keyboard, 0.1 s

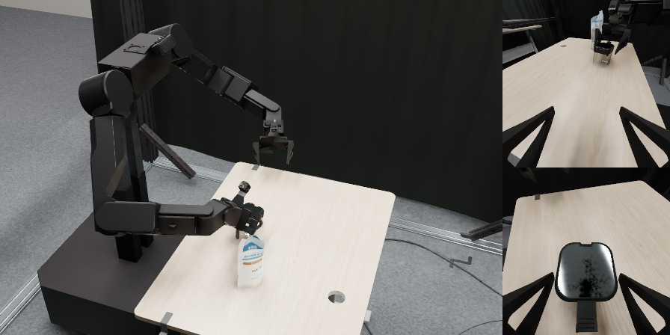R -13 1145 1391, 47 64 61, 80 0 -61, 99. L 78 1130 1686, -3 35 -94, -100 0 3, 98. Camera 1214, 0 56 83, 100 0 0

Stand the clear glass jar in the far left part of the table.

L> a1 f1 s1
